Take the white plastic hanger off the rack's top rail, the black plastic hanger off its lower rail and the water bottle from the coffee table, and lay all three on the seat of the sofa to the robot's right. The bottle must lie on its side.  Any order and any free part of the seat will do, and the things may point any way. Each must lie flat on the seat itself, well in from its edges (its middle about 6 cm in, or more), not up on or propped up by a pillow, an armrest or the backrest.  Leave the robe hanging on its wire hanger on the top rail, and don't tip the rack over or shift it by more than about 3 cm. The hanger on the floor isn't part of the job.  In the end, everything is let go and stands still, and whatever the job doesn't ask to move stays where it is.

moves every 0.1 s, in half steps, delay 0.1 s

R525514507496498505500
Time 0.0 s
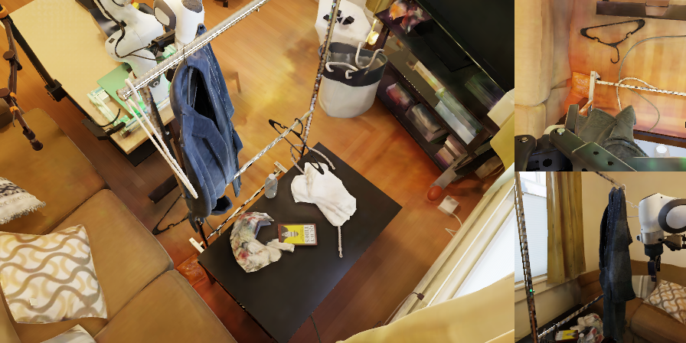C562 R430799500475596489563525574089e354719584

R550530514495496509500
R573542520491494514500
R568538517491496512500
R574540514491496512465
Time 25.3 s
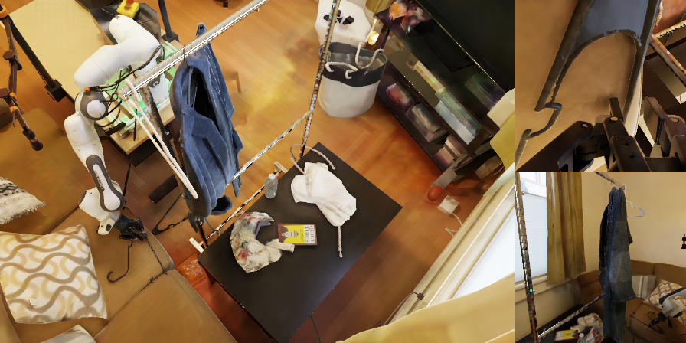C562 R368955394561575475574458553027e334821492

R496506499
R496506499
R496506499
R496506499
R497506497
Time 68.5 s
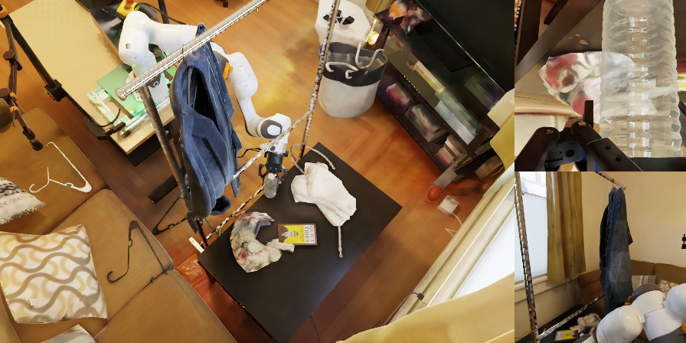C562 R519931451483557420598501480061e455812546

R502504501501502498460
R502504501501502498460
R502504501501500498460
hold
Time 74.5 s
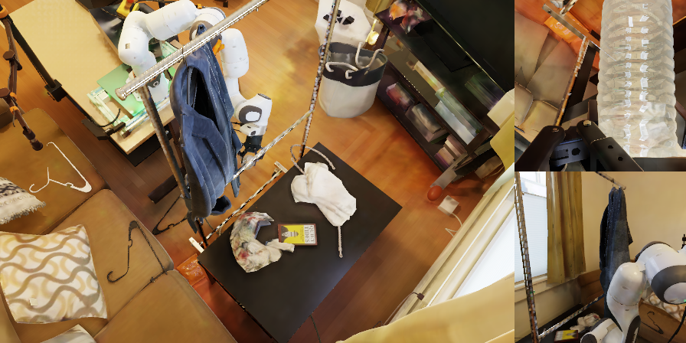C562 R489922480478582448598521492060e455770548

R429480531523494506490
R427478531524494504490
R417478534526492505490
R432480522520494503490
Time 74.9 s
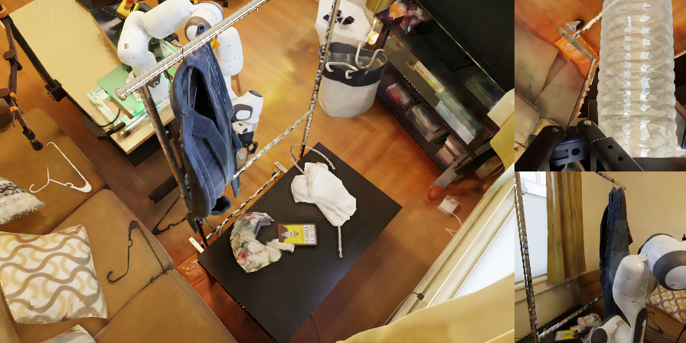C562 R479921487478587456597523498060e452763545

R427478518520494503490
R425476517521494501490
R417476518523492502490
R431478509518494502490
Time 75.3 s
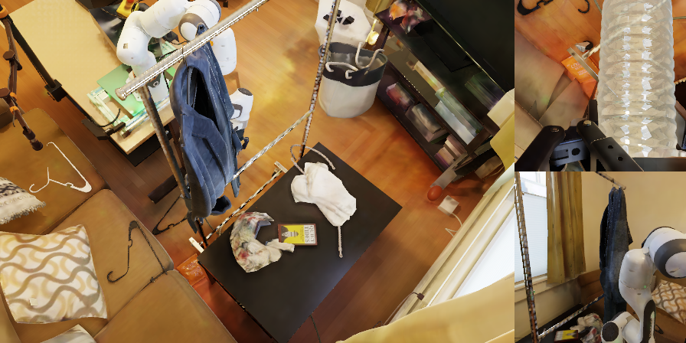C562 R468920493479591465597524504060e449757542

R429476502517494500490
R426474499517494500490
R416472497520492499490
R429474489515494499490
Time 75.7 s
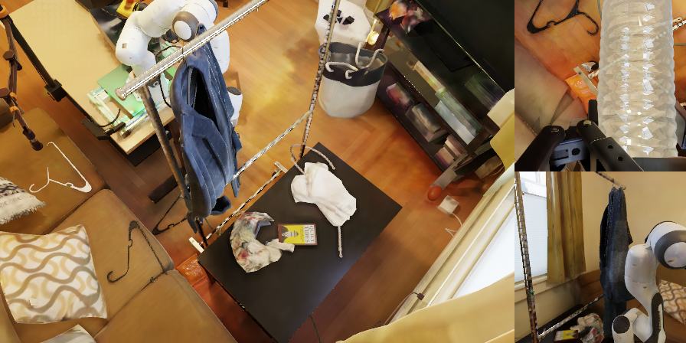C562 R456918498480594474597524510060e446752539

R426472481513494498490
R423472476511494498490
R413472475513492498490
R431476473510494497490
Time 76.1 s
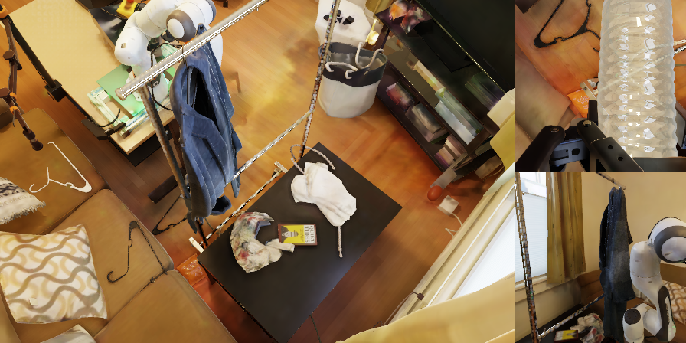C562 R444916500481596481596522516060e443749536

R429476466510494497490e486490476
R426476458508494496490
R415476452508494496490
R432480454505494498490
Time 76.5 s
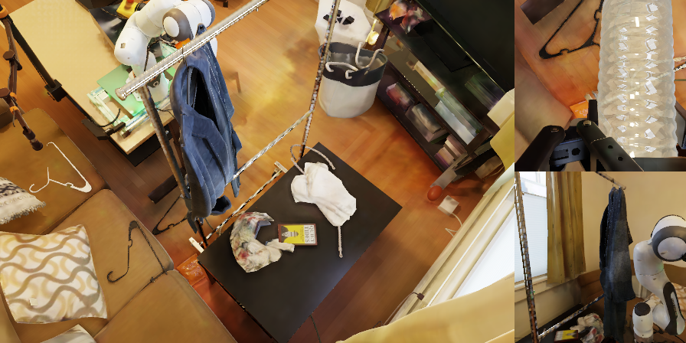C562 R433913500483598488596519520060e441748533

R430486442504494499490
R429494433504492501490
R418496421504492501490
R431500426502492501490
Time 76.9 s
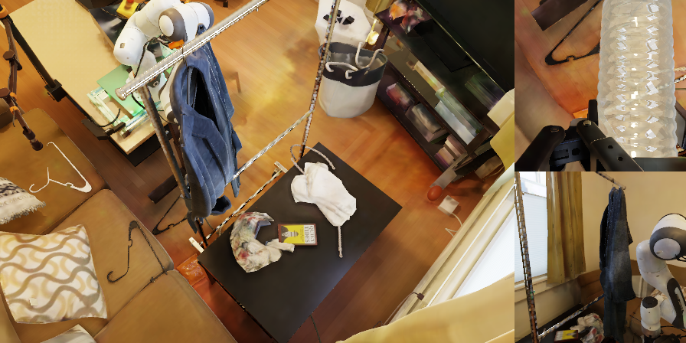C562 R423910497484598492596518523060e439748528

R430506419503492503490e474518425
R429512410502490505490e462516412
R424516400502488505490
R439516403501490504490
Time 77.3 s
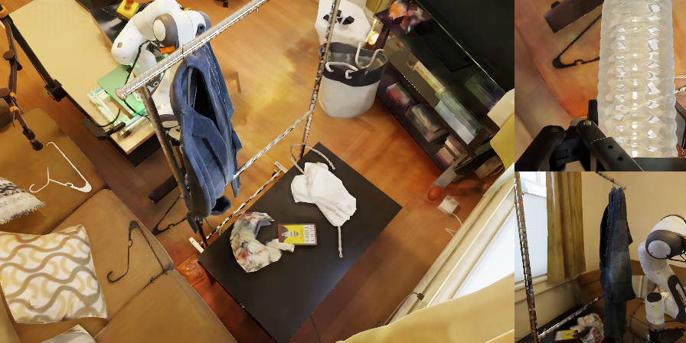C562 R413910492483599496595517527060e435748519

R440520397499490508490e428506401
R440526391500490511490
R434528382502488513490
R446518391498492510490
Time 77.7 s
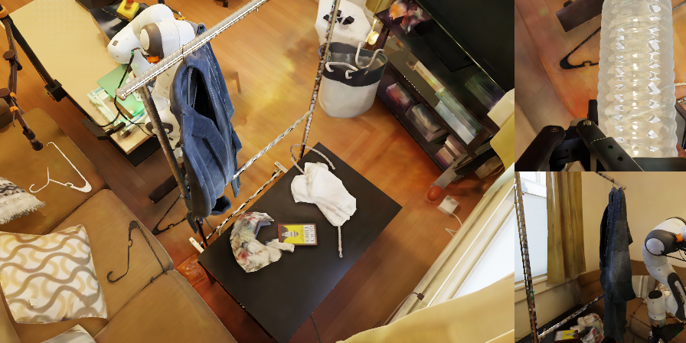C562 R405913484481598499593519533060e425748507

R442512385498492510490
R436510385500490513490e381494431
R432516384502488513490e383502436
R442512398502492511490
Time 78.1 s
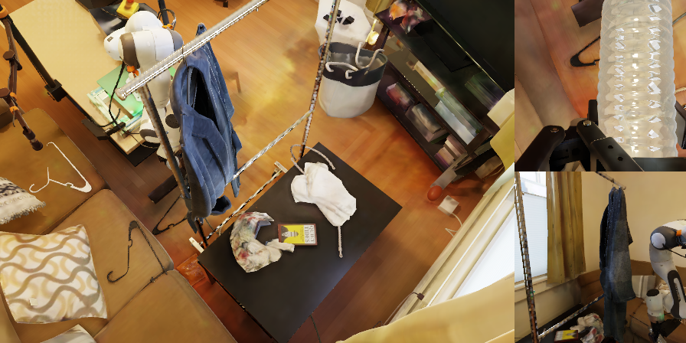C562 R398916474478597500590520537060e409747496

R433514397502492511490
R430518400505494515490
R424522398507492515490
R438524413508494514490
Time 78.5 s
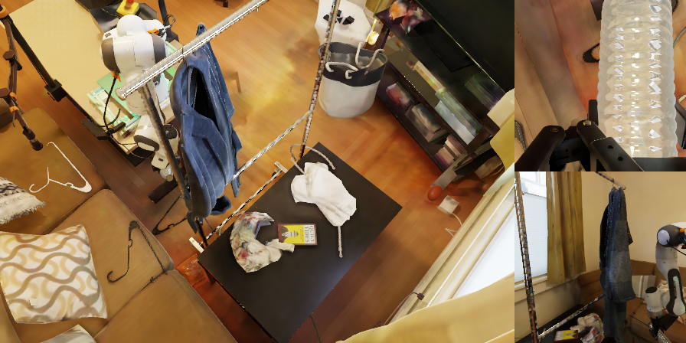C562 R391916463474597502588523543060e397748490

R431530415510496514490
R423536419512496513490
R416540414514494514490
R429538425513496511490
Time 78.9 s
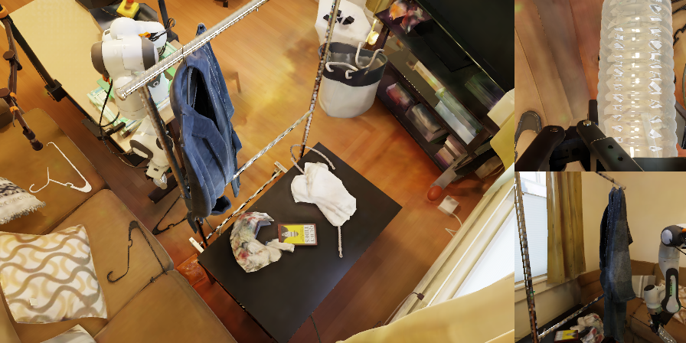C562 R383917453469595504584525548060e389750487

R424540428514496509490
R419542430516496510490
R412544427519496511490
R425540438516498508490
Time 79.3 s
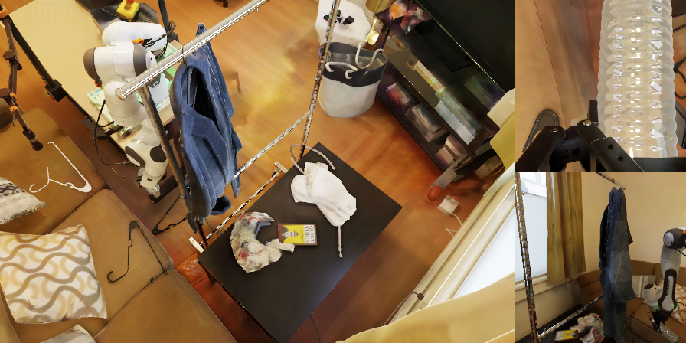C562 R373920446465593508581525553060e383754484

R421542441517498506490
R416544446519496505490
R403546445521496506490
R417542453519498505490
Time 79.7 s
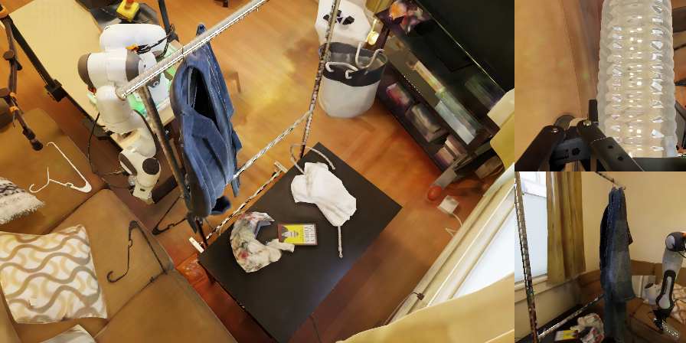C562 R364922439463592513578523558060e377759481

R415544454519498505490
R413546458520496503490
R405546457522496504490
R420542462518498502490
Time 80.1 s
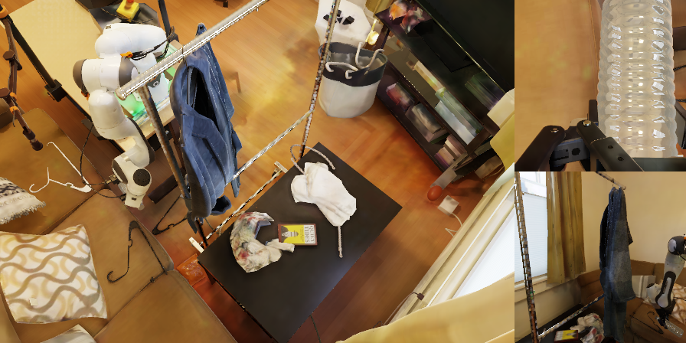C562 R353925434460590518575520563060e371764479

R415542465519498501490
R412544466521498501490
R402544466523496500490
R417542470519498501490
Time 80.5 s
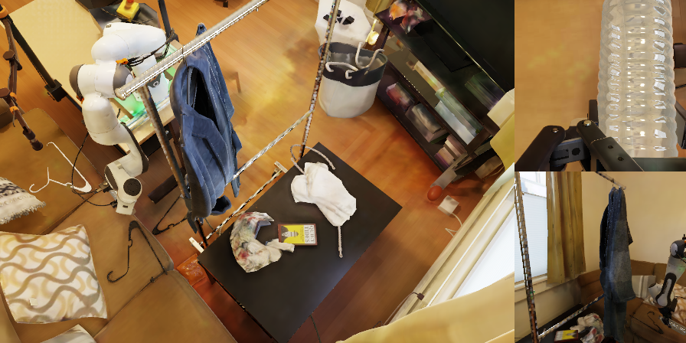C562 R341927429458588523572516568060e365770478

R414542473520498499490
R412542474522498499490
R403540473524498498490
R419538477520500497490
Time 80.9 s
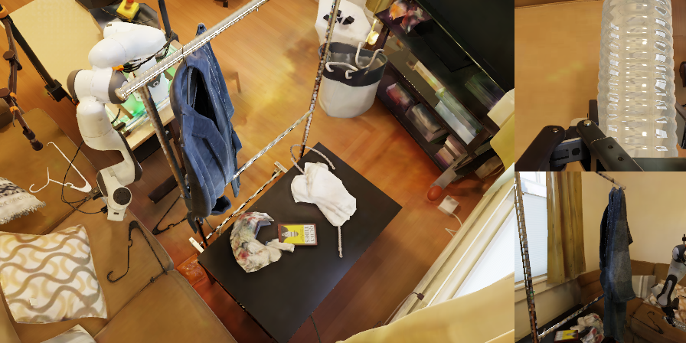C562 R330929426456585528568511572060e360777477

R416544478518500496490
R413548481520500497490
R413548483520500497490
R424568485518500496490
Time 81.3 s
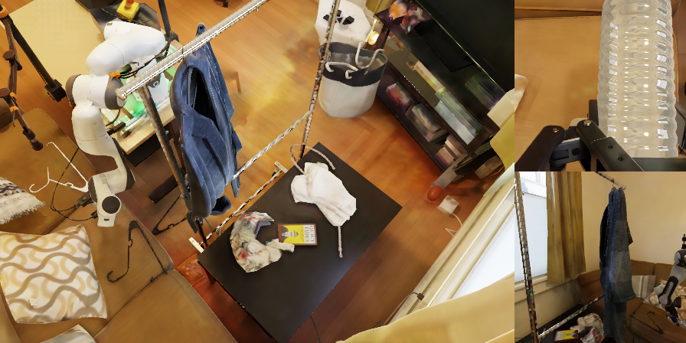C562 R318932423455583533566506575060e356785477

R440584489515502495490
R462582494512504496490
R477582498510504497490
R487576500508506496490
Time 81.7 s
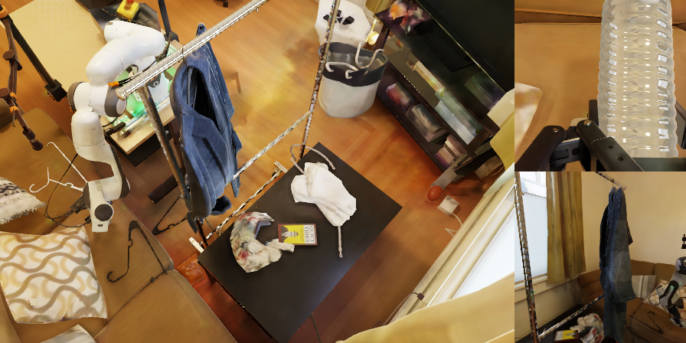C562 R311939421455582535565502576060e354795477

R491568501505506498490
R491560501505506498490
R490552503505506498490
R492546505505506498490
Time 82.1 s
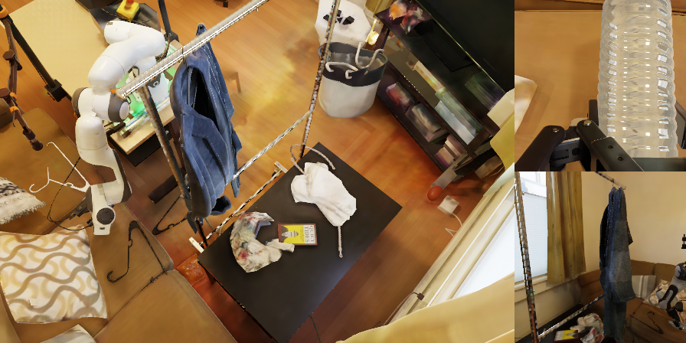C562 R311946421455582535565502576060e354803478

R492542505505506498490
R493540508507506498490
R493540508507506498490
R495538509507506498490
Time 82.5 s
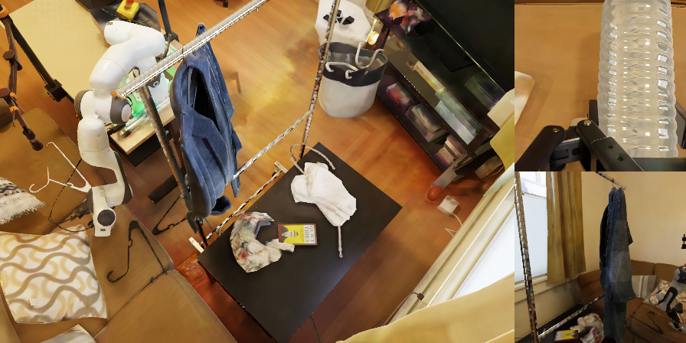C562 R311949420456582536565502576060e354807478

R495532509505504498490
R494528511505504498490
R494522511505504498490
R494520511505504498490
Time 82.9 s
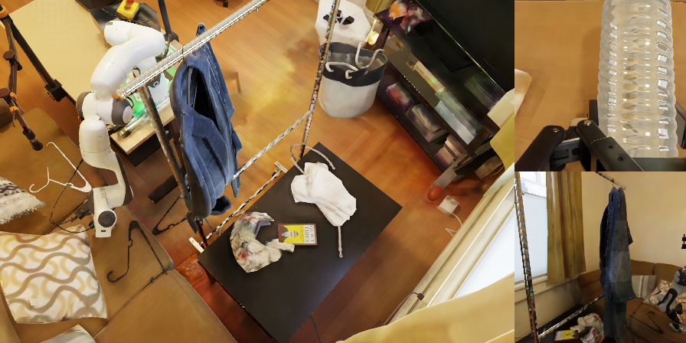C562 R311951420456582536565502576060e354810479

R494518511505504498490
R496518511505504498490
R496520511505506498490
R496520511505506498490
R496520511505506498490
R495520513505504498490
R495520513507504498490
R493516508
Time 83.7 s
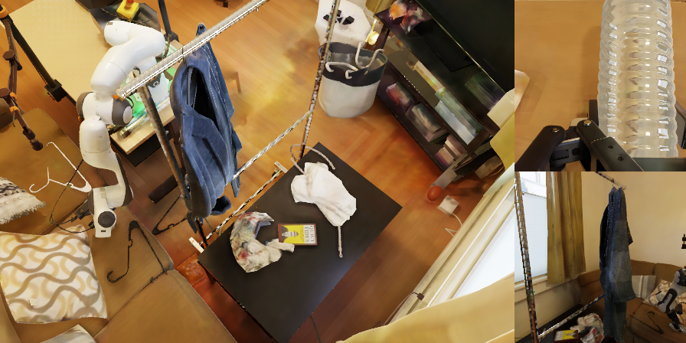C562 R311952421456582537566501576060e354811479

R491510501
R492506497
R492504497
R492504497
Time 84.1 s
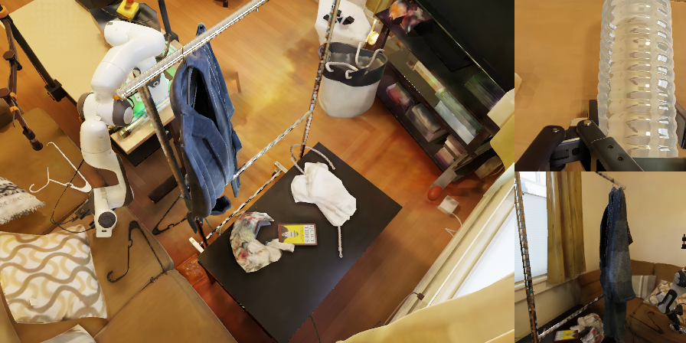C562 R311952422456582537566500576060e355812479

R494506500
R494506500
R494506500
R494506500
R494506500
R492504497
R492504497
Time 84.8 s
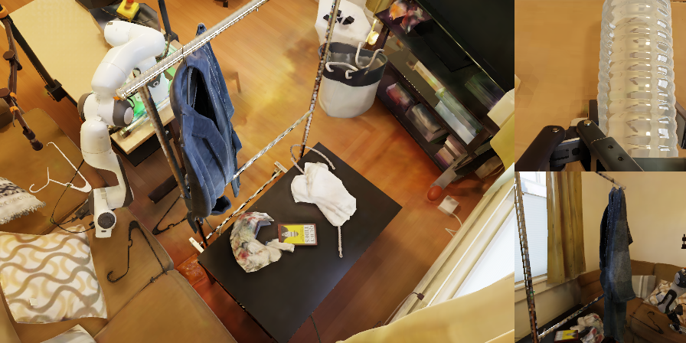C562 R311953422457582539566499575060e355813479

R494502498
R494500498
R494498498
R494498498
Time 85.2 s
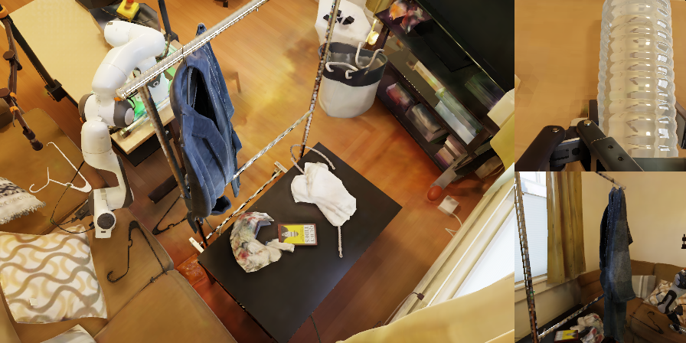C562 R311953422458582539567499575060e355814480

R496496499
R496498499
R496498501499500502530
R496498501499500502530
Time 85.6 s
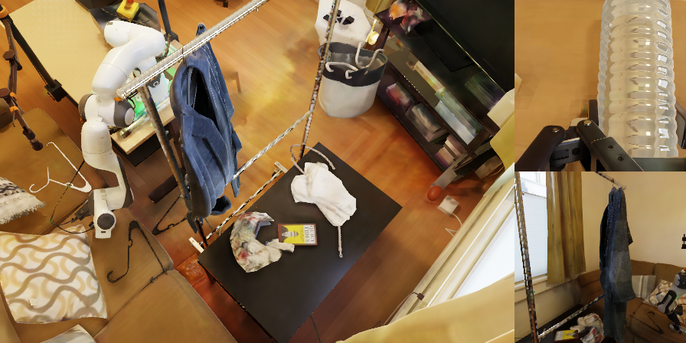C562 R311953421457582539566499575060e355814480

R496498501499500502530
R496498501500500500522
R497498501500500500512
hold
